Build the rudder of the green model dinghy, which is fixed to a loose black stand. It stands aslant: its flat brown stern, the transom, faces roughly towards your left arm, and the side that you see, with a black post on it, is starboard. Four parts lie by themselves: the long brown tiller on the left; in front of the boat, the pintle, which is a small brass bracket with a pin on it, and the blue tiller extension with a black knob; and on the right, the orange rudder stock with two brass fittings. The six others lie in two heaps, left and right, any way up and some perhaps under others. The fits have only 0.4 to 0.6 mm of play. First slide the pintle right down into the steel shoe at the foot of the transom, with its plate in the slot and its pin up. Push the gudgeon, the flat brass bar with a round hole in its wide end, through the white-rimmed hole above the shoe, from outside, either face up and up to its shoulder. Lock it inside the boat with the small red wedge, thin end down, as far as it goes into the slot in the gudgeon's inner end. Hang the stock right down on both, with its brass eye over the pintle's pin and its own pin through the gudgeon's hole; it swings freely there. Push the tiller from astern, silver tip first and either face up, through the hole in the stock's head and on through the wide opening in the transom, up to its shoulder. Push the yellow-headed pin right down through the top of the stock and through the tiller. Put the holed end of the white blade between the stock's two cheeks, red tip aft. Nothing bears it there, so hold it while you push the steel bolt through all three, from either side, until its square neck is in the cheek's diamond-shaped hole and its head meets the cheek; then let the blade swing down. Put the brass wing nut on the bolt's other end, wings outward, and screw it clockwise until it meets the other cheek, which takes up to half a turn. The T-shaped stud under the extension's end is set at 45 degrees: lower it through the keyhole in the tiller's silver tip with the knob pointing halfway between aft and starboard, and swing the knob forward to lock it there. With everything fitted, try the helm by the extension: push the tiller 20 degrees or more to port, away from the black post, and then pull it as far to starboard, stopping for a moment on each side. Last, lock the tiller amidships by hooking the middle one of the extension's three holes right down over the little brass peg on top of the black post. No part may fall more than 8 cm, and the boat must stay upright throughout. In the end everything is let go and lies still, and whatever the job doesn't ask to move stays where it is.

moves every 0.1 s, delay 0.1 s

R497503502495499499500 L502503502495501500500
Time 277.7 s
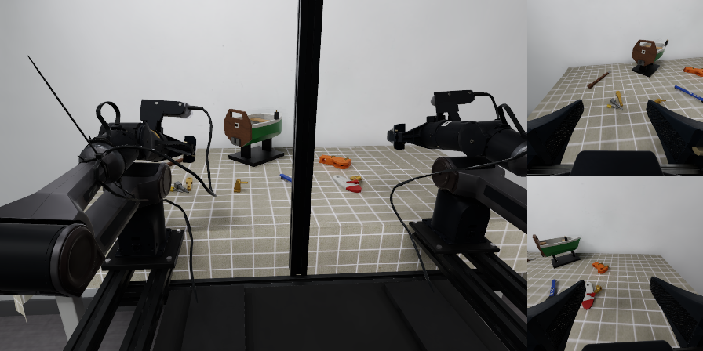C521 R588550445487523597599496514100 L447556432498535594600506499100

R495506504491497499500 L503505504490501500500
R491509507486495498500 L505508508485502500500
R489510509484494497500 L507506512483503499500
R487511512483494497500 L510508516482504498500
R486511513483494496500 L511510519482504497500
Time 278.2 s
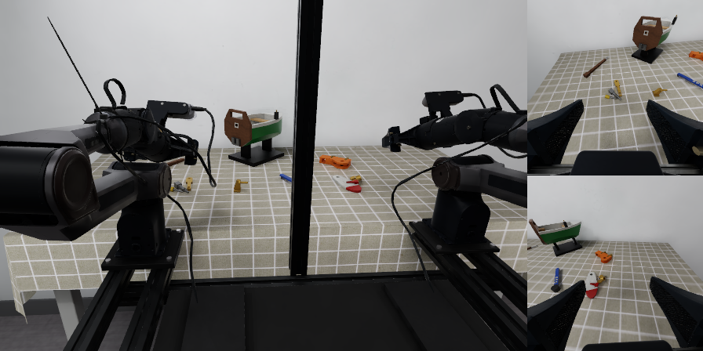C521 R585555447483541590598497520100 L448561434500554584600506496100

R485513515483493496500 L513514522483504497500
R483515517483493496500 L514516525483505498500
R481518519483493496500 L515519528485505498500
R479519520483493496500 L516521530486505499500
R485512515490495497500 L511513523492504499500
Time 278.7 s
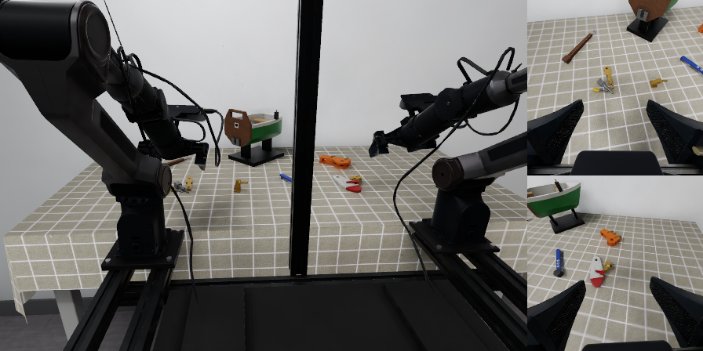C521 R579563452479566572596499529100 L453570441506576565599501489100

R485512515492495497500 L509510519495503499500
R485513515492496498500 L507510516496502500500
R485513516493496498500 L507508517497502500500
R488510514495496498500 L506507514
R489508512496497499500 L504503510
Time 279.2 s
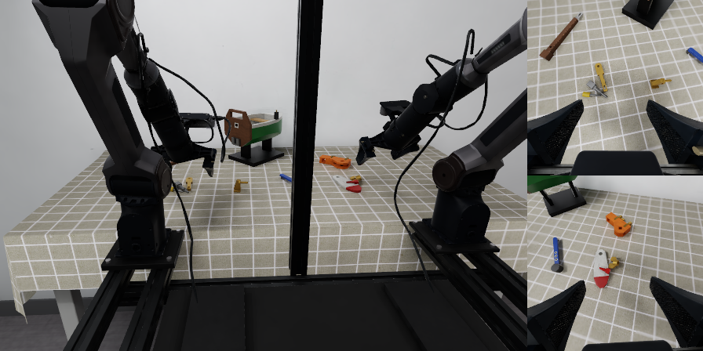C521 R573570457478577560594500535100 L456576447509583556599499486100

R491507510497497499500 L502499508
R492505510498498499500 L502498506
R492505509 L501498505
R493504508499498499500 L501498505
R493504508 L501498505
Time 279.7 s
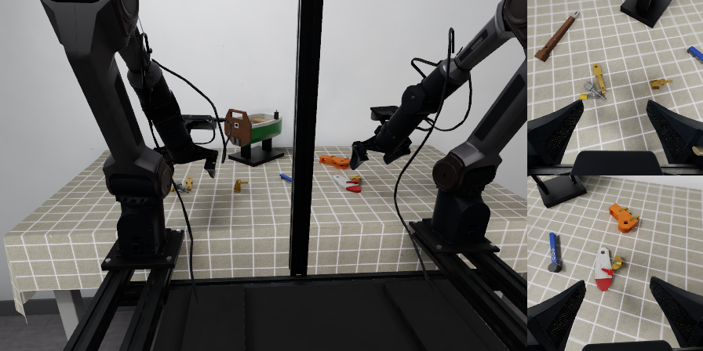C521 R570574459478581554593501537100 L457577448509583555599499485100

R493504508499497499500 L501498504
R495503507 L501499502
R496501506
R497499505
R498499504
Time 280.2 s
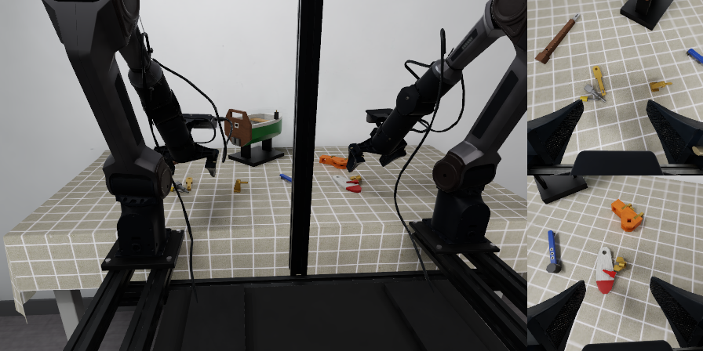C521 R569576461477583552592501539100 L457577449509582556599499485100

R499498504
R499499504
R499499503
R499499502
hold
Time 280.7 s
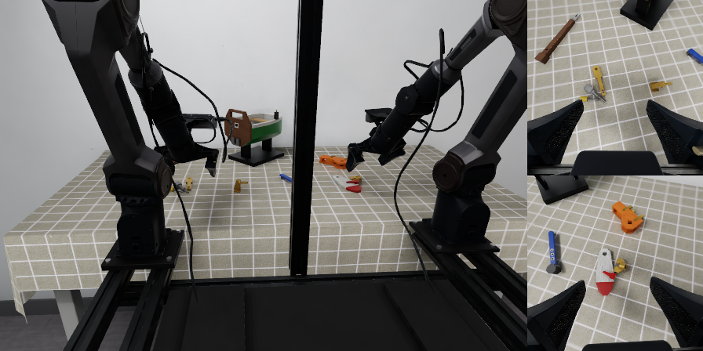C521 R568576461477582552592501540100 L457577449509582556599499485100

hold
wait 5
L504500501498505503500
L507500502496509505500
L511501502494515507500
L513503500492519508500
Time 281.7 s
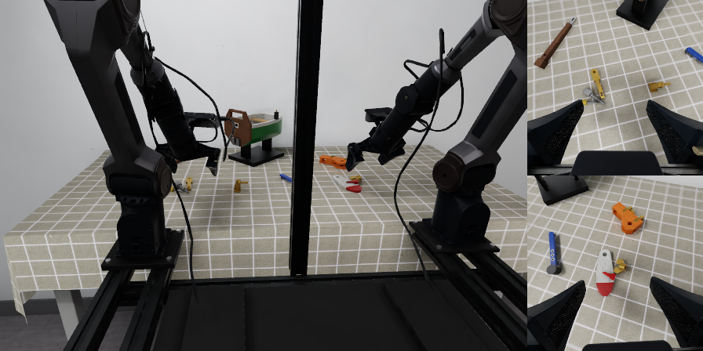C521 R568576462477582552592501540100 L458576450510583555598502479100

L515504499491521509500
L515504499491522510500
L514504498490523511500
L514504498490523511500
L513504498491523511500
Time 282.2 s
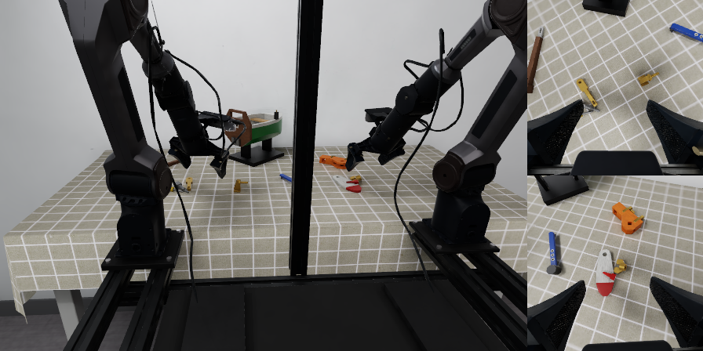C521 R568576462477582552592501540100 L465576452514589543587509452100

L513503498491522511500
L512503498491522511460
L512503498491522511460
L511503498491522512460
L511503498491522512472
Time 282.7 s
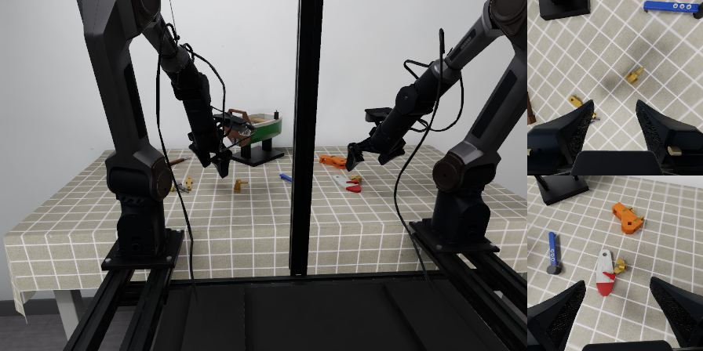C521 R568576462477582552592501540100 L471577454512595529567514427059

L511503498491522512485
L510503498491522511495
L510502498490522511500
L509502498490521511500
L509502498491521512500
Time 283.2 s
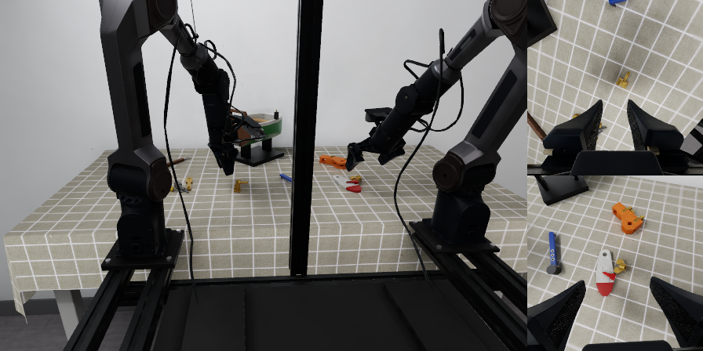C521 R568576462477582552592501540100 L478578455507598517540513409037

L507502497491521512500
L503501497493515509500
L502500497494513508500
L501500497494512508500
L502500498494513508500
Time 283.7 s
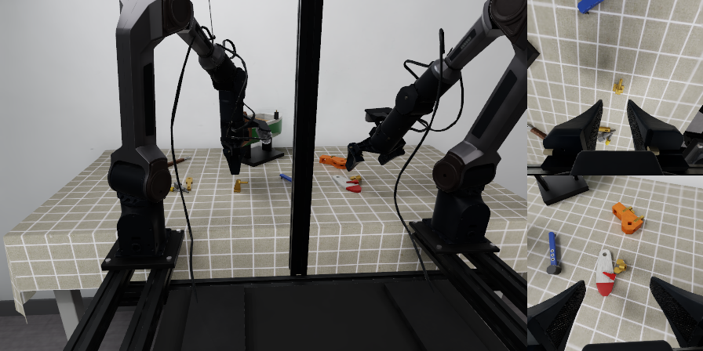C521 R568576462477582552592501540100 L483578456499600508517508402037

L500500497495510507500
L500500497495510507500
L501500497495511507500
L500500497495510507500
L497500497496506505500
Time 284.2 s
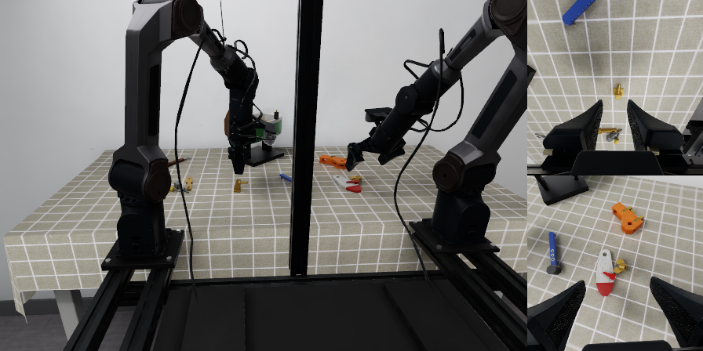C521 R568576462477582552592501540100 L486578457494600503502504400037

L495500496498503504500
L494499496498502503500
L494499496498501503500
L494499496498501503500
L495499497
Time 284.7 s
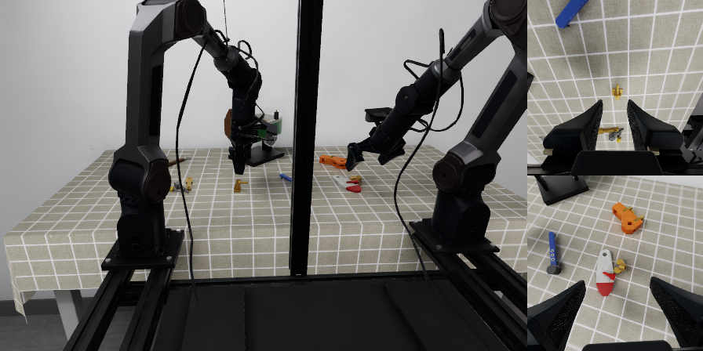C521 R568576462477582552592501540100 L486578457491600502498502400037

L497500499
hold
hold
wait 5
L499505499500499505500
L499510499501499511500
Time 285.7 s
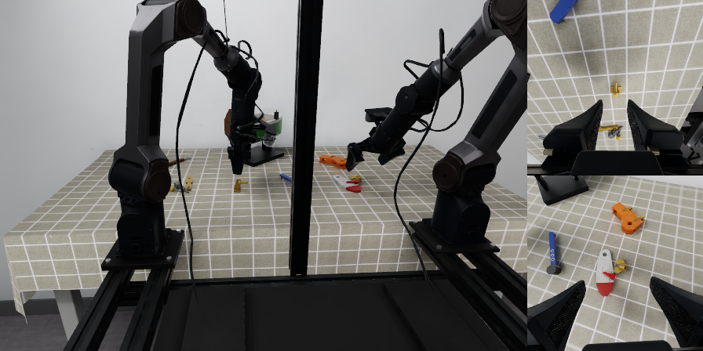C521 R568576462477582552592501540100 L485578456489599501497501400037

L499515499501498516500
L498516499502498518500
L498513499502498514500
L497510500502499509500
L497508500501499505500
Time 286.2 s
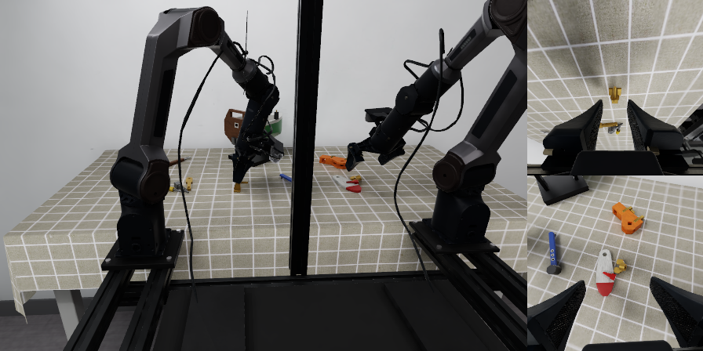C521 R568576462477582552592501540100 L484584456470595502496501400037

L497508500501499504500
L497508500501499503500
L497508500
L497509501
L498508500
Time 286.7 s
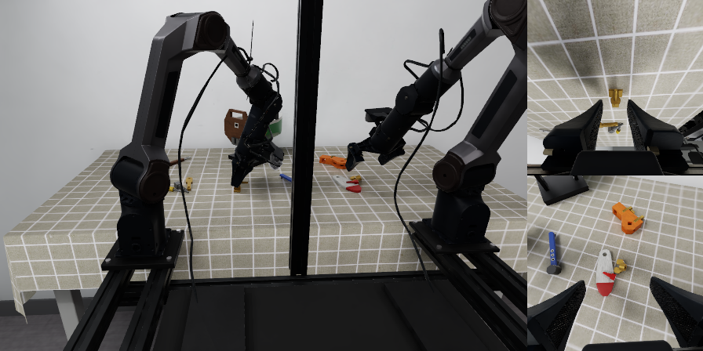C521 R568576462477582552592501540100 L483587456465594502497501400037

L498506499
L498504499
L498504499
L498504498
L499504498
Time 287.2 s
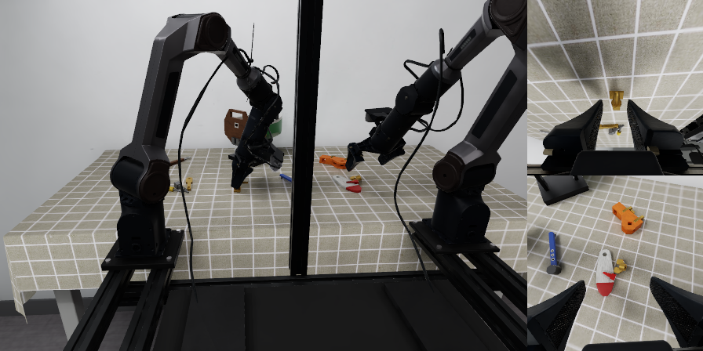C521 R568576462477582552592501540100 L483588456465594503496502400037

L499503499
hold
L499501500500499500463
L500500500500499500463
L500500499500499501479
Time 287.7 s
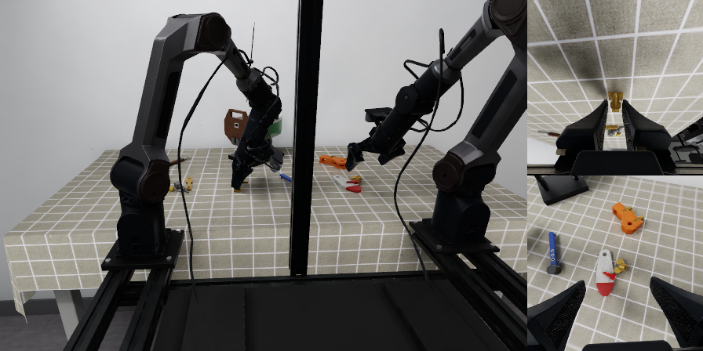C521 R568576462477582552592501540100 L482589456465594503497502400018

L500500500500500501487
L500500500500500500487
L499500500499500500487
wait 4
L500494500
L500489499
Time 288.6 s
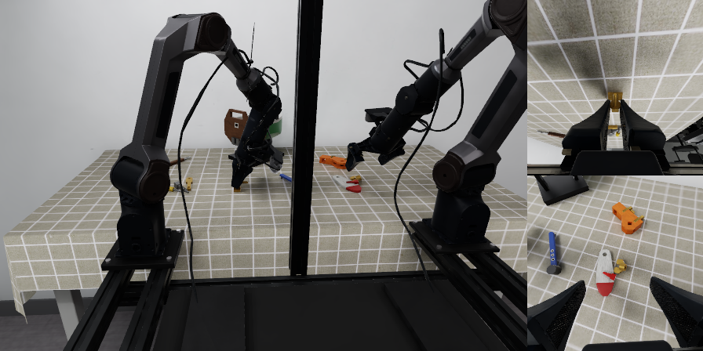C521 R568576462477582552592501540100 L482589456465594503497502400014

L500486499502500499490
L501484501505500498490
L501484501507500496490
L499487500507499496490
L499489501508499496490
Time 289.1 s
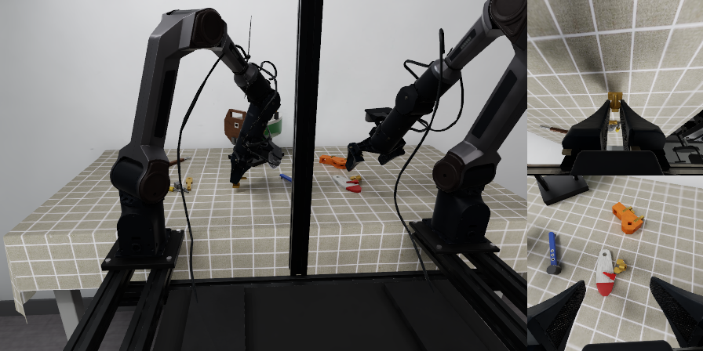C521 R568576462477582552592501540100 L482585456465594505498504400014

R500500500 L500490503508500495490
R491501505500498500500 L500489504509500495490
R482501509501495500500 L499489505509499495490
R470501514502492500500 L499490505508499495490
R463500517503490501500 L500491504508499495490
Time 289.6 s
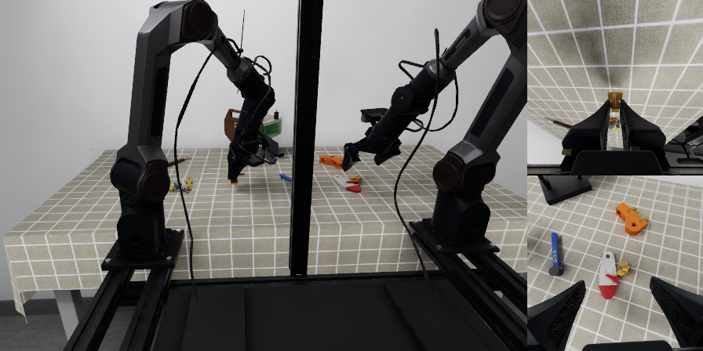C521 R565576463475582551591501542100 L480583456469594512499512401014

R461500518504490501500 L501492504507500495490
R461500518505491502500 L500492504507499495490
R460501518505491502500 L500492504507499495490
R459501519505491502500 L500491505508499495490
R472500513504494501500 L501492504506499496490
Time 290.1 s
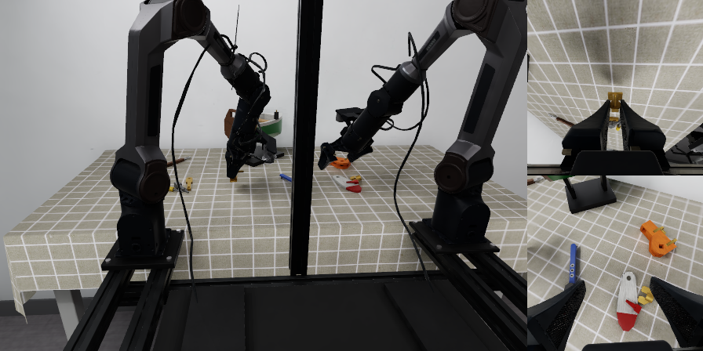C521 R549577471467580551584501554100 L480581456473595518500518402014

R472499513504495502500 L501491505507499495490
R468500514505494502500 L500490505508499494490
R461500517506493503500 L499490506510499493490
R472499512505495502500 L500491506508499495490
R472499512505496503500 L500490506509498493490
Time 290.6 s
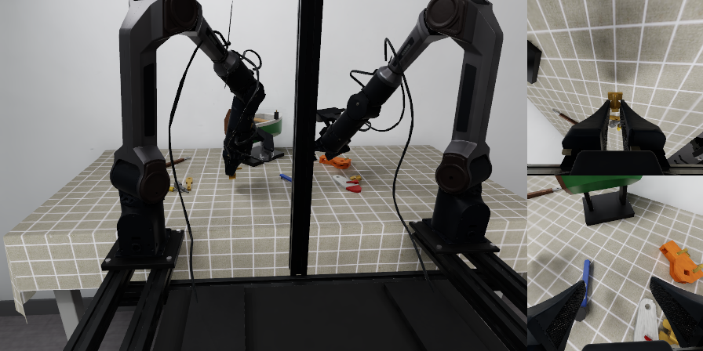C521 R537578476461576551580501560100 L479579456477594523502524403014

R468499514505495504500 L499488507511498491490
R461499517506494505500 L498486508513498490490
R472498512505496504500 L500488507510498492490
R471498512505496504500 L501488508510498491490
R467499514506496504500 L500487508512498489490
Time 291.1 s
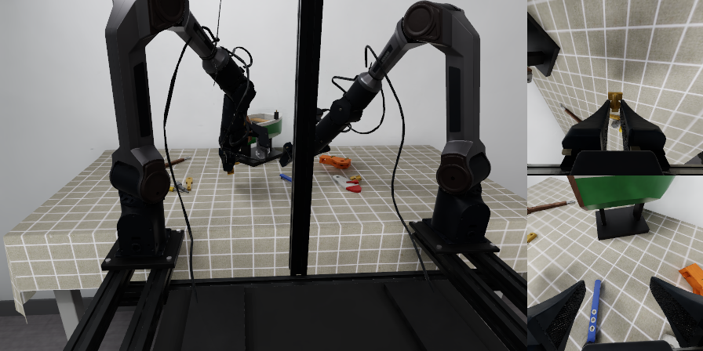C521 R523579482454571553576501565100 L478577458484593534507535407014

R461499517507495505500 L499485509514497488490
R459498518507495506500 L500484510514497487490
R459498518507496507500 L500484511514496486490
R461498517507496507500 L500484511513496486490
R461498516507496507500 L500483513514496483490
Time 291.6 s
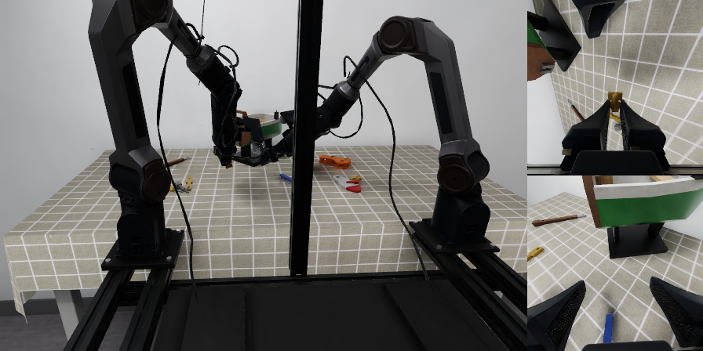C521 R508580489446563556572501569100 L476573461494588547517547413014

R460497517508496507500 L500481515515495481490
R471496512506496505500 L502484512512497485490
R476496509505497505500 L502484513512496484490
R478496508505497505500 L501483515513495482490
R484496506504498504500 L501482519514494478490
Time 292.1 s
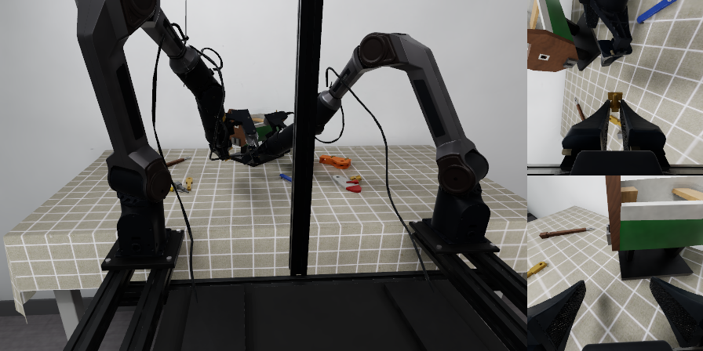C521 R495581495440555557569501572100 L474570465506581559533554423014

R491496502503499502500 L502481521513495477490
R496496500 L503481523511495476490
R497496500 L503482524510496475490
R498496501 L504486525508496474490
R498496501 L504488525506498474490
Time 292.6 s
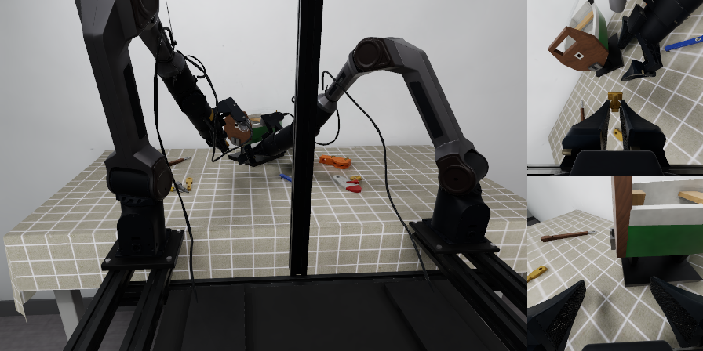C521 R492581495438553558569501573100 L472565474521567571555552435014

R498496501 L505489526504499474490
R499497500 L505488528504499473490
L507487530503501473490
L507486531503502473490
L507487530502503474490
